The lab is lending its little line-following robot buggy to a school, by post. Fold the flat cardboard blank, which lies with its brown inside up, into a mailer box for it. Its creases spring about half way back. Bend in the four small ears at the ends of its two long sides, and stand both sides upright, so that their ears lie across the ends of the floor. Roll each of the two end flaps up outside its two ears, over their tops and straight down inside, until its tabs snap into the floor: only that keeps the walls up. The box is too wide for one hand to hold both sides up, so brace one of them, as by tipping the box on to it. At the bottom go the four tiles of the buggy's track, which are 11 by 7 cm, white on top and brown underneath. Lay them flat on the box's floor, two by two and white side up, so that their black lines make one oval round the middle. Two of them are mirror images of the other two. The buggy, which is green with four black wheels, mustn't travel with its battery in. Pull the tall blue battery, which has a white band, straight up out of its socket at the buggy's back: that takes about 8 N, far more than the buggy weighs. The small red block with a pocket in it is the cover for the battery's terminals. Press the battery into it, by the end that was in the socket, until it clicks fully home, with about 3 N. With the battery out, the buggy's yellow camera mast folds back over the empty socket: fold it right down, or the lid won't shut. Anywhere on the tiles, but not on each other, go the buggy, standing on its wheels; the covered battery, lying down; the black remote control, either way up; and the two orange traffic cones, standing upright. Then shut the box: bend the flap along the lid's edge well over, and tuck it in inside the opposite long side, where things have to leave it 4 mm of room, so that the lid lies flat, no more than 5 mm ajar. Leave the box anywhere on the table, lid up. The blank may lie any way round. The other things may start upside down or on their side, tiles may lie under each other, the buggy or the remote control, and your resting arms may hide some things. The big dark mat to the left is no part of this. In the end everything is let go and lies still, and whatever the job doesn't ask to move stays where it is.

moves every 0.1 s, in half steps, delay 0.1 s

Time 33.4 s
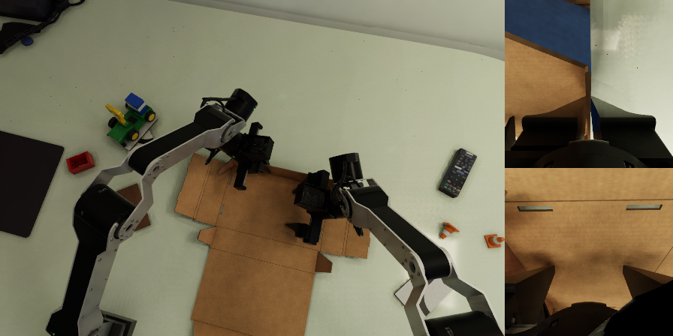C570 R523689297446583515473500404079 L511687320556581485525501597003

R509532479490500494500 L496504499
R509532479490500494500 L496504499
R509532479490500494500 L498504499
R506514490495500497500 L498504499
R504498499502500500500 L498504499
R504498501 L498502499
R510486499500500500486
R514476498500498500486
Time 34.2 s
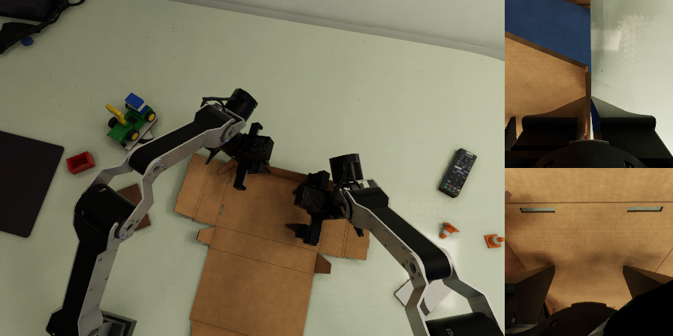C570 R523689296446583515473500404076 L511687319556581484526501597003

R516474498500500500491
R515474502502500501483
R511478501502500501484
R511482501500500502491
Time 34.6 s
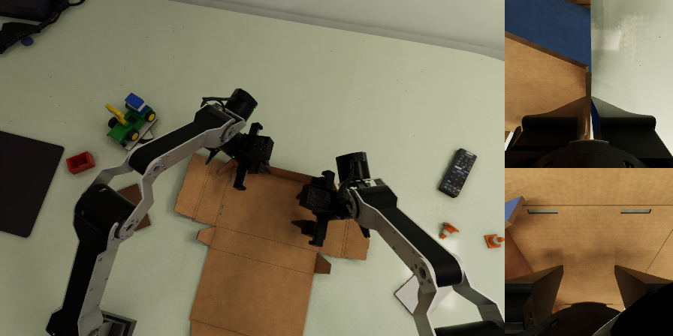C570 R526686295446583514473499404055 L511687319556581484526501597003

R508482500
R511482501
R511480501
R507486502
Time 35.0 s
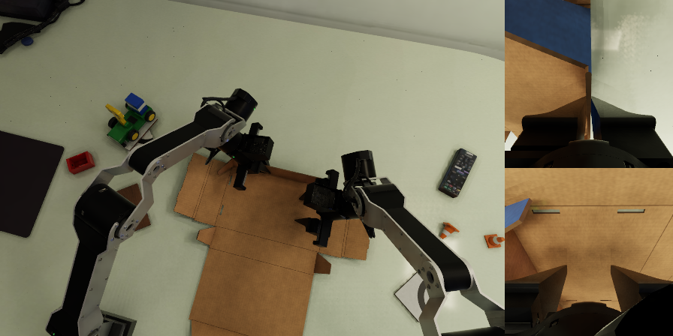C570 R528684295446583514473499404050 L511687319556581484526501597003

R503492503
R500494502
R500496502
R500496502
R500496502
R502496501
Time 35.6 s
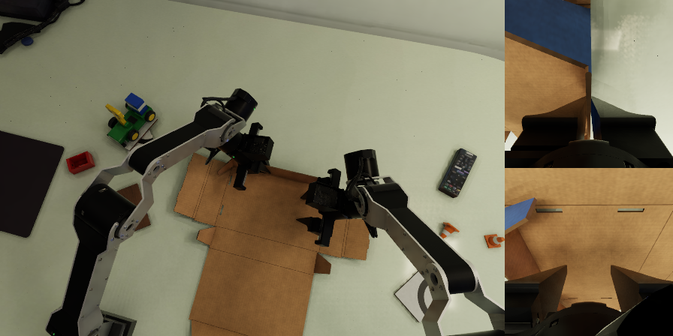C570 R528683295446583514473499404050 L511687319556581484526501597003

hold
hold
hold
hold
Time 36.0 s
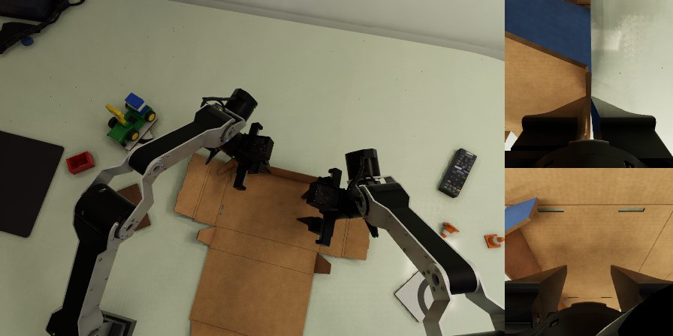C570 R528682295446583514473499404050 L511687319556581484526501597003

hold
R523484494500502502489
R548468488501506504489
R557462489503508503493
R550468485503516512500
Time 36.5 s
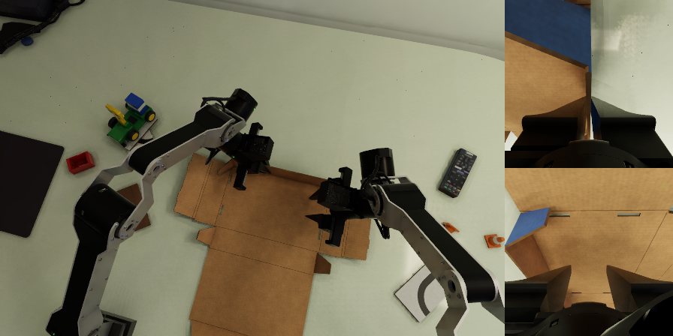C570 R534678295445582517471500404040 L511687319556581484526501597003

R547474484503526520500
R554480484504532524500
R554482484506532523500
R554488484506532523500 L504478517515500496498
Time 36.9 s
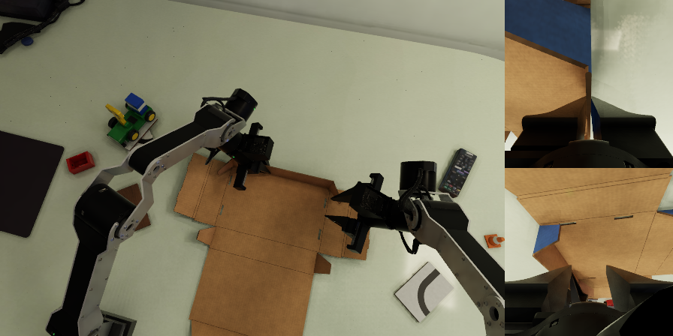C570 R544672293438573529456499410040 L511687319556581484526501597003

R554492486504532524500 L511454536533500492498
R534500489502520514500 L511454534529500493498
R534502489502518514500 L514436538532500490498
R543496491505524521500 L518420547542502485498
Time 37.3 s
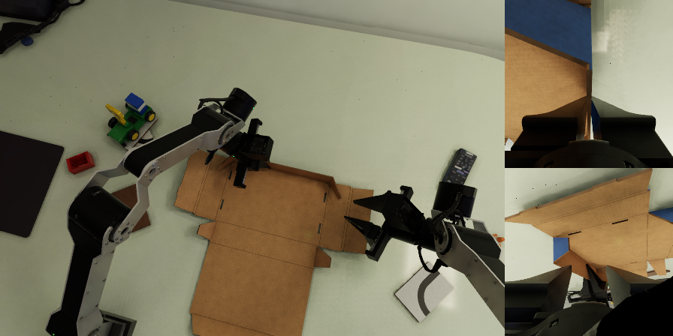C570 R553670291435563543441494420040 L511685323557582493525490596003

R561500488506532523500 L521406550549502483498
R559502487504532524500 L520404546549502481498
R557504488504532524500 L520408536549502481498
R557506489506532523500 L517414533547502484498
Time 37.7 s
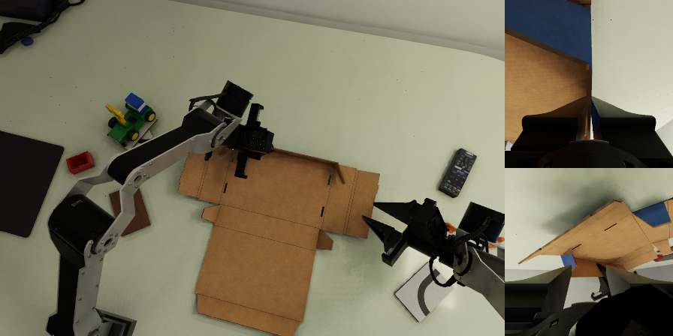C570 R564668290436550559427487433040 L513676331563576515524463590003

R556510492506530525500 L515416527547502484498
R556516494505530526500 L515416525547502484498
R551528506502530524500 L511420520547502484498
R543534514504530524500 L510424516547502484498
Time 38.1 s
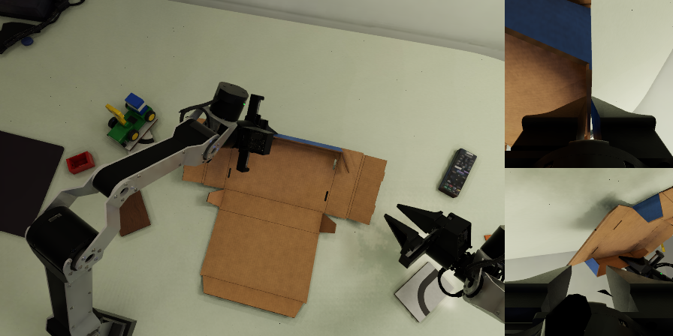C570 R575668291444536575417476449040 L515666337568565534521438576003

R521528509504518515500 L509428512547502484498
R503518497499506504500 L509432510547502484498
R497508497 L508436506547502484498
L507442504547502484498
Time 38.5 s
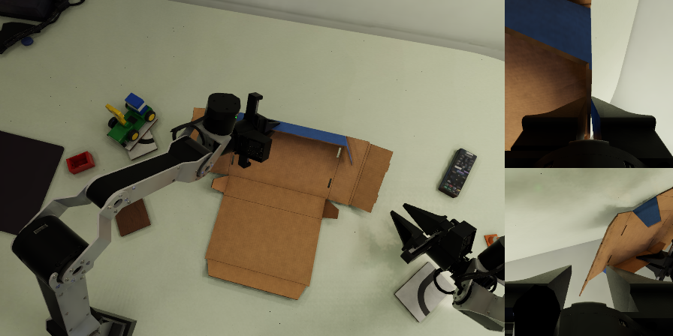C570 R579672292449530581415470457040 L516659340573547550515418555003

L506448499545502484498
L502454493545502484498
L495472472542502487498
L490486451540502488498
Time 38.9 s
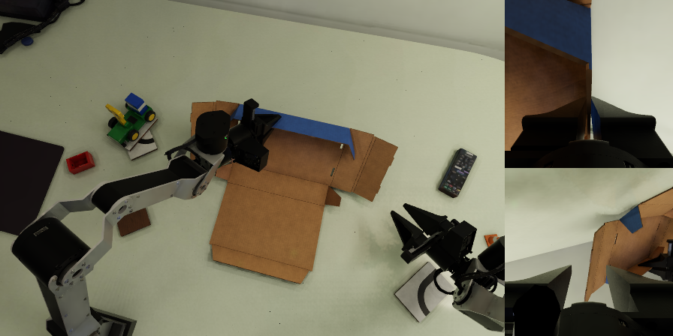C570 R579672292449530581415470458040 L516653340576524561507404529003

L488504439530504490498
L486516438521504493498
L486518444514502497498
L489516447510502498498
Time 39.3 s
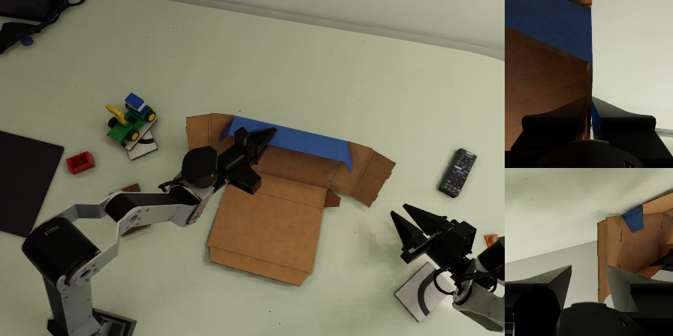C570 R579672292450530581415470458040 L513652330577506563501400508003

L490514451
L490518451
L490520453495502503498
L491522455491502504498
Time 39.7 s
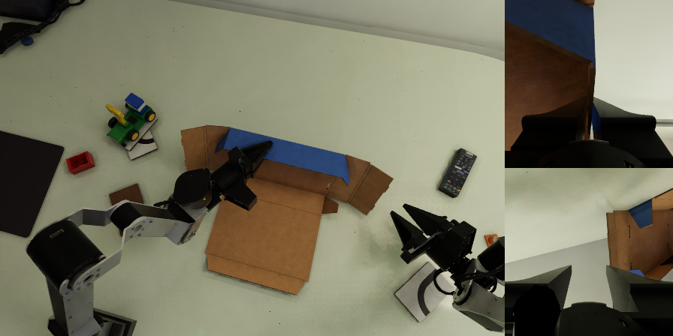C570 R579672292450530581414470458040 L511651323577499564498400501003

L492524461491504506498
L495526472489504507498
L495528474489502507498
L495530474489502507498
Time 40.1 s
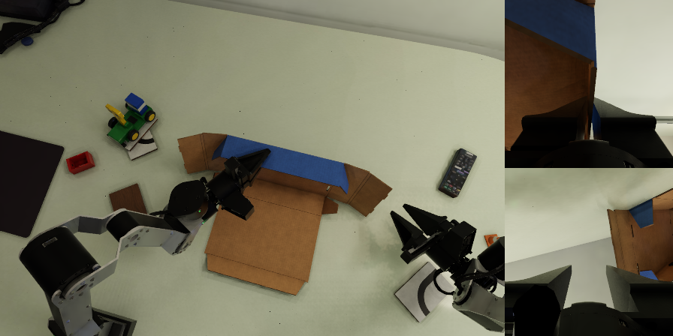C570 R579672292450530581414470458040 L510651319577498564497400500003

L495530472489504507498
L495530472489504507498
L495530472489502507498
L495532474489502507498
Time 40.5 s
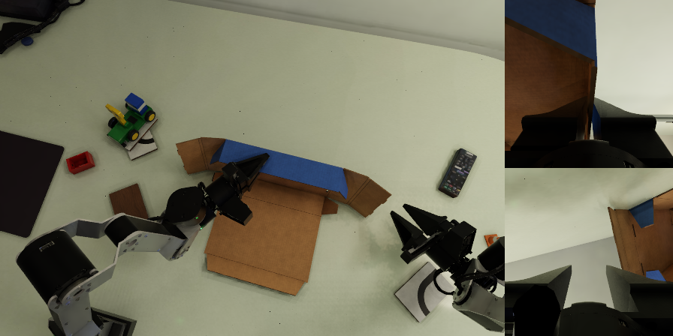C570 R579672292450530581414470458040 L509650316577497564497400499003

L497532480488502509498
L498532486488504509498
L499532488488504509498
L499532490489502507498
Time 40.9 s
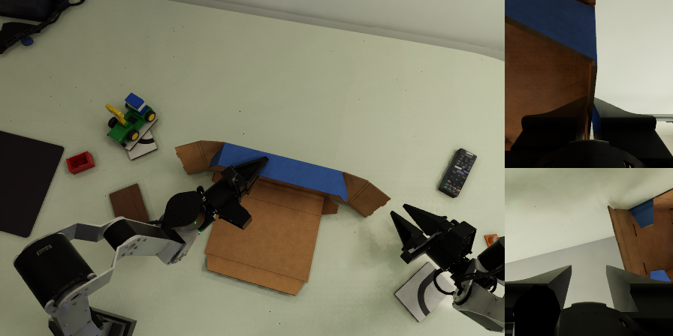C570 R579672292450530581414470458040 L508650314577497564497400499003

L499532490489502507498
L499532490489504507498
L499532490489504507498
L499532490489502507498
R490500527496500501500 L499532490490502509498
R479500555492502502500 L499532490490502509498
R479496549 L499532490489504507498
R472496536 L499532490489504507498
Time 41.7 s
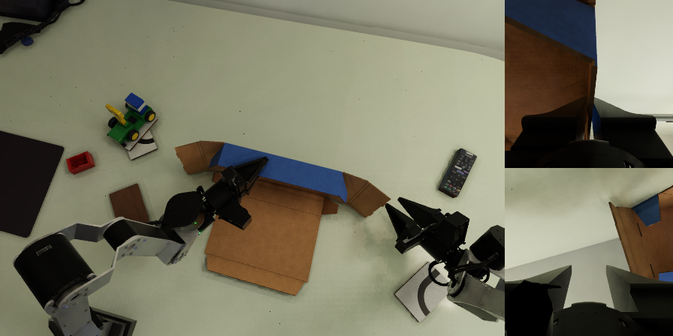C570 R577673297450533580414467460040 L508650314577497564497400499003

R463500534 L499532490490502509498
R444500525 L500532492490502509498
R441498513 L499532490490502509498
R441498495 L499532490489504507498
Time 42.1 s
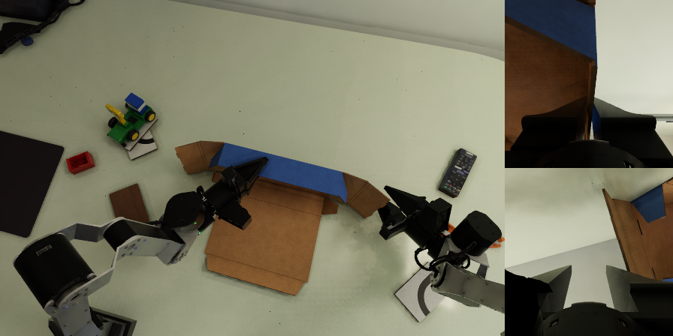C570 R570673303451533581414468461040 L508650314577497564497400499003

R437500479 L499532490489504507498
R443498469 L500532492490502509498
R444498465 L500532492490502509498
R445496463500506498500 L499532490489502507498
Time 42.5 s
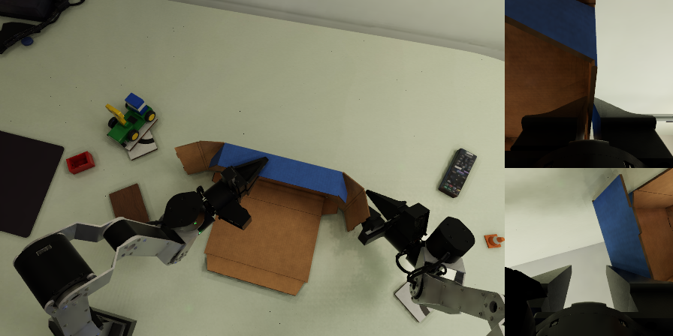C570 R559673300451533581414468461040 L508650314577497564497400499003

R443496461499514494500 L499532490489504507498
R444496459497520488506 L499532490490504509498
R450496457495524487506 L500532492488502509498
R449496462496518491500 L500532492489502507498
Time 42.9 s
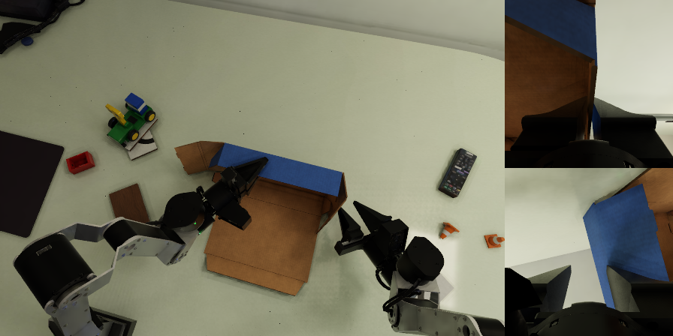C570 R551672294466537587407473475042 L508650314577497564497400499003

R446494466499510494500 L500532492489502507498
R466496482 L500532492490502509498
R474494503500510494500 L500532492490504509498
R478494518498518492500 L500532492489504507498
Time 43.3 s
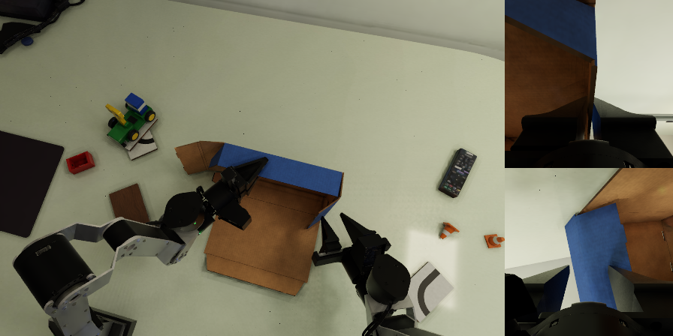C570 R543672289476540588404478484044 L508650314577497564497400499003

R468492521498514492500 L500532492489502507498
R480490518501508496500 L500532492489502507498
R486490518503506497500 L500532492490502509498
R495492520501508498500 L500532492490504509498
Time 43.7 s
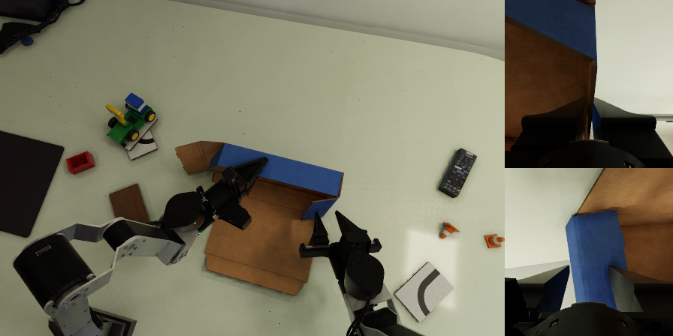C570 R540673291487543589402483494045 L508650314577497564497400499003

R493492522501508498500 L500532492489504507498
R495492522501508496500 L500532492489502507498
R495492522501510496500 L500532492489502507498
R495494522501510498500 L500532492490502509498
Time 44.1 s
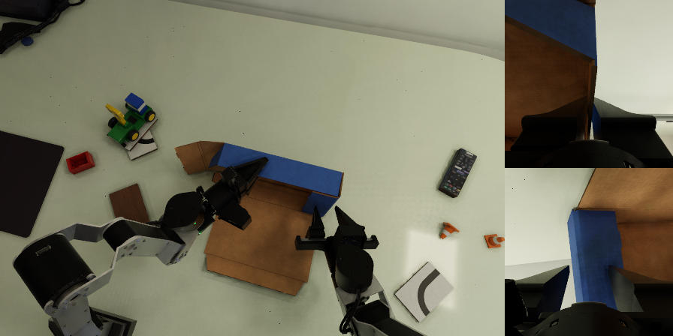C570 R540672294494544590401486500045 L508650314577497564497400499003

R494494518502506500500 L502532491490504509498
R497492511 L501532489490504509498
R498492509 L501534489490504509498
R498494507 L501532489490504509498
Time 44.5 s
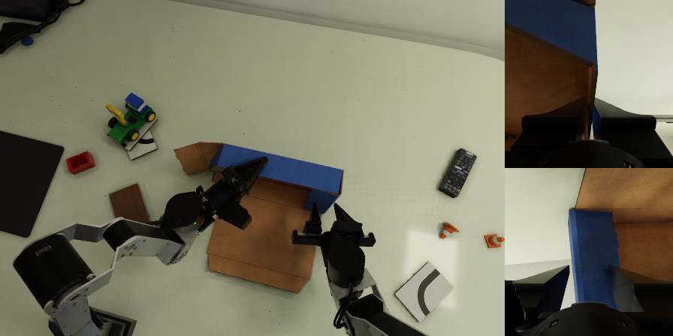C570 R540672295498545589401488504045 L508650314577497564497400499003

R498494507 L501532489490504509498
R498492507 L501532489489504507498
R499494504 L501532489489504507498
L501532489490504509498
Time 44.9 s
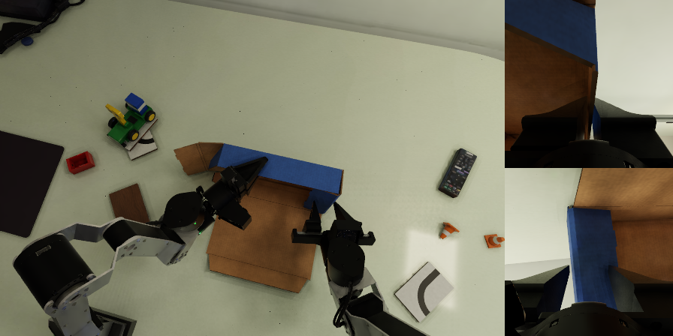C570 R539672296498544590401487504045 L508650314577497564497400499003

L501532489490504509498
L501534489490504509498
R500496508501502498495 L501532489489504507498
R500496516501502496495 L501532489489504507498
R501496520501504496494 L499532490490504509498
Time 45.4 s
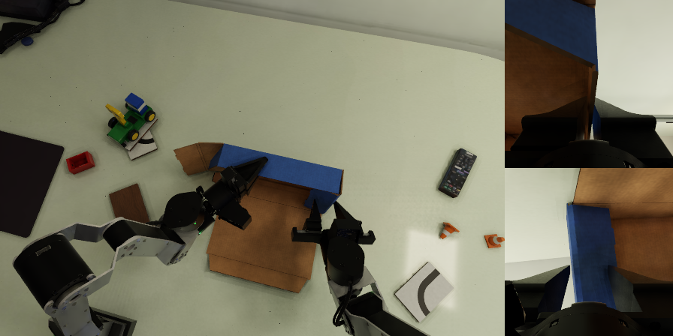C570 R539671297499543590401487505042 L508650314577497564497400499003

R503498520500504494500 L501532489490504509498
R505500519500510492491 L501532489490504509498
R508500516498514492493 L501532489490504509498
R508502515496516491488 L501534489490504509498
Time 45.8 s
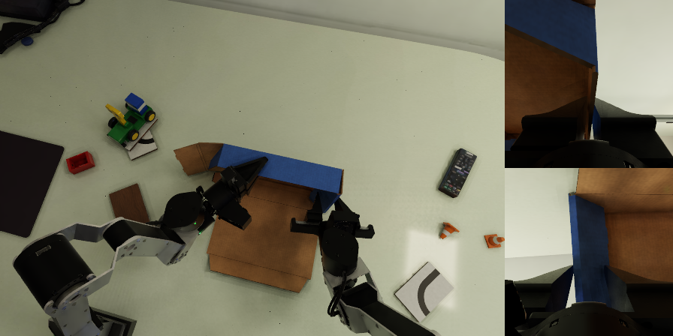C570 R541670301506543590401492511034 L508650314577497564497400499003

R508502515496516493491 L501532489489504507498
R504504509499510494495 L501532489489504507498
R506504507499510494488 L501532489490504509498
R512504505496514493488 L501532489490504509498
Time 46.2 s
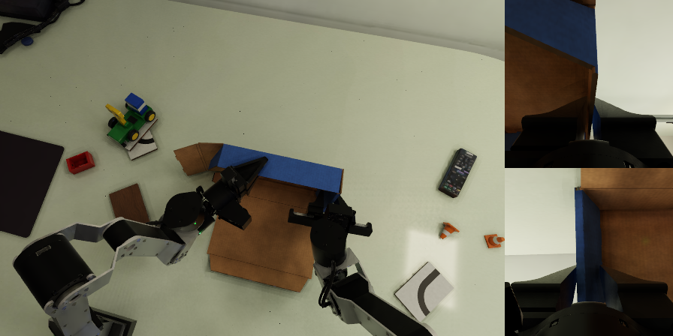C570 R542670303517543589402496520023 L508650314577497564497400499003

R508504506497510495492 L501534489490504509498
R505502503499504496484 L501532489489504507498
R506504499500500498485 L501532489489504507498
R502504500498498500491 L501534489490504509498
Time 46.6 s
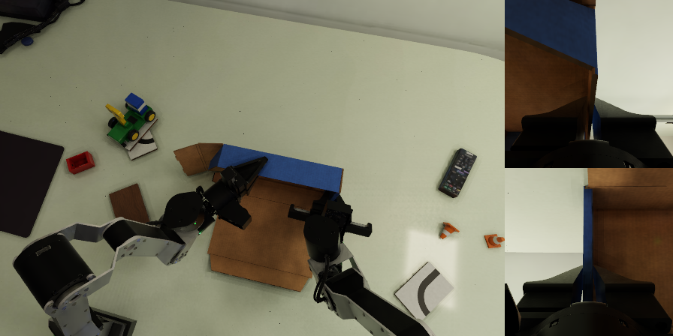C570 R544670304524543587404500527009 L508650314576497564497400499003

R500504500498498500492 L501532489490504509498
R500504498498498500492 L501532489489504507498
R500504498498498500492 L501532489489504507498
R500504498 L501532489490504509498
R500504498 L501532489490504509498
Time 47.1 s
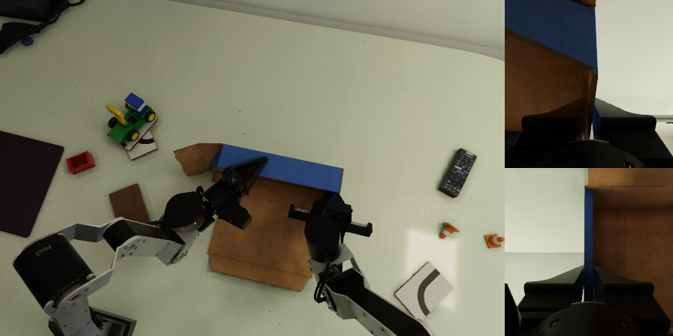C570 R544670304524543587404500526008 L508650314576497564497400499003

R500504498 L501532489489504507498
L501532489489504507498
L501532489490504509498
L501532489490504509498
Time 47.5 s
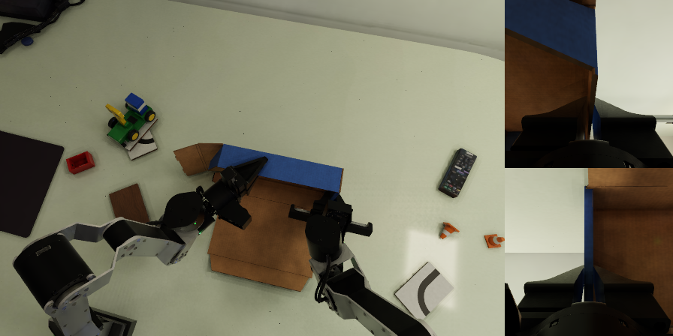C570 R544670304523543587403500526008 L508650314576497564497400499003

L501532489489504507498
L501532489489504507498
L500520494493502504516
L499506496498502500516
L478498479495500505523
L458484463494500508513
L444480450492502510516
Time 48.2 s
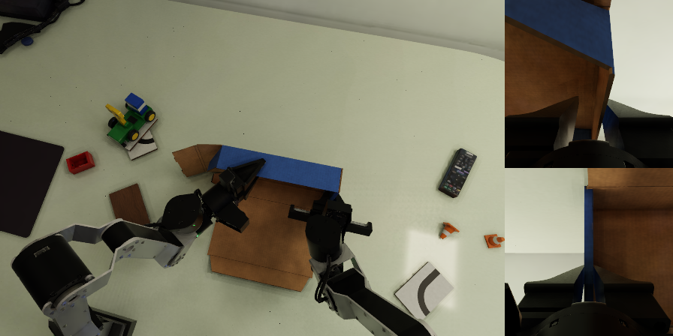C570 R544671304522544587403499525008 L506653312576503564500400504025

L441474447494502508510
L455468460497502505506
L463462478488494495471
L463462491479484489471
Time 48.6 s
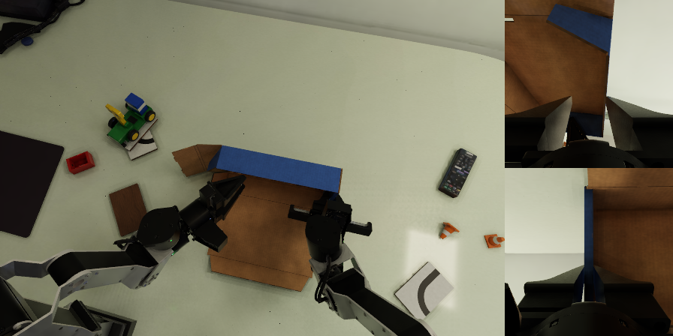C570 R544671304522544587403499525008 L496655303575516564509401514032

L460456496476480486482
L461454492475482484500
L461452493475480484500
L460454496475480484500
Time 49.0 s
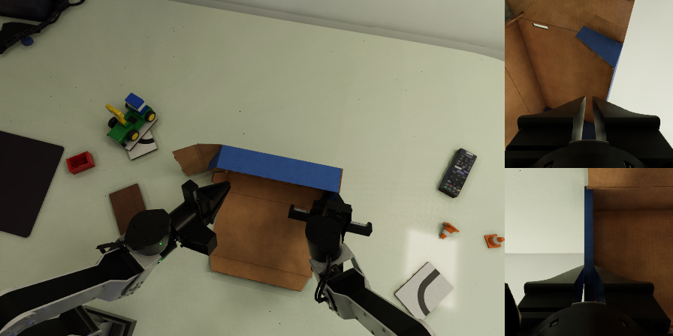C570 R544671304522544587403499525008 L488654302567529569502407537007

R504488509485500504492 L462452495475480484500
R506474517471500507492 L461452500475480484500
R506474515463500509492 L461452502475480484500
R501474512467500508492 L462454504475480484500
